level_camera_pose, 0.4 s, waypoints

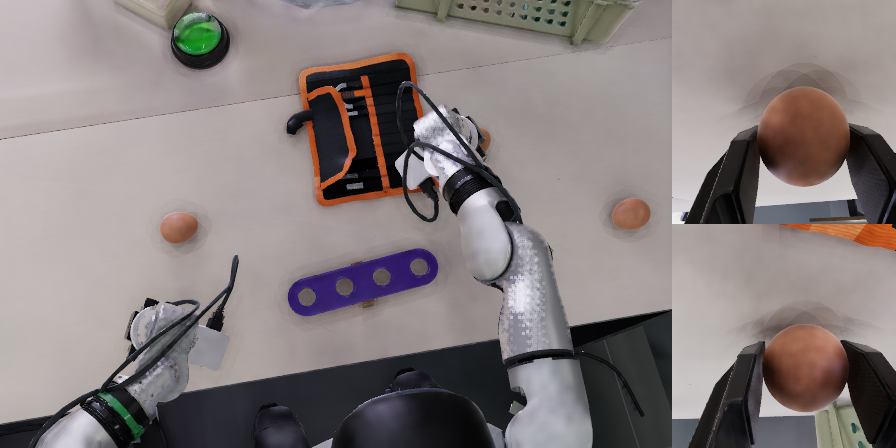R 194 917 386, 39 88 28, -49 -6 87, 43. L -257 912 118, -42 90 12, -24 1 -97, 43. Camera 933, 0 96 28, 100 0 0
R549729347539588528451494587043 L436728279458590512476501403043

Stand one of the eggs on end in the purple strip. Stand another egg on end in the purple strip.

R550727348540587530451492587035 L436728279459591511477501403036
